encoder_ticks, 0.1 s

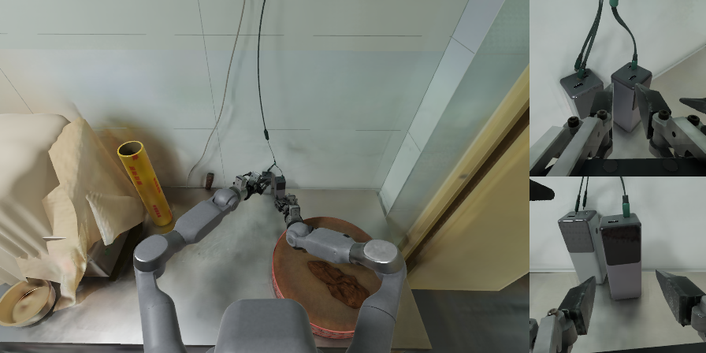R joints -148 -62 90 78 109 15 35, 797 -79 100, 94 17 -30, 18 -98 0, 61. L joints 150 67 -109 -59 -93 10 5, 827 -3 176, 73 -57 -36, -62 -79 0, 22. Camera -65 -1 1121, 70 1 -72, 2 -100 0
359,1347,3075,2936,3284,2217,2451,61,3758,2808,809,1382,995,2157,2100,22

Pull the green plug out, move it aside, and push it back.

done
